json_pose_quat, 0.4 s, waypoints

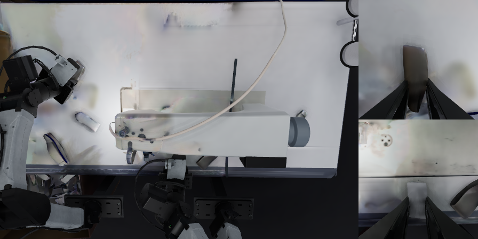R 177 -65 28, 45 -1 -89, -1 -100 1, 30. L 448 281 14, 20 -18 -96, -65 -76 0, 32. Camera 480 -88 857, -19 2 -98, 0 -100 -2
{"right": {"position": [0.177, -0.065, 0.028], "rotation": [0.007, 0.972, -0.003, 0.233], "gripper": 0.030}, "left": {"position": [0.448, 0.281, 0.014], "rotation": [0.048, 0.930, -0.343, 0.126], "gripper": 0.032}}

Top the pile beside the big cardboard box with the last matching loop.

{"right": {"position": [0.177, -0.065, 0.030], "gripper": 0.056}, "left": {"position": [0.443, 0.279, 0.046], "rotation": [0.053, 0.932, -0.338, 0.123], "gripper": 0.029}}
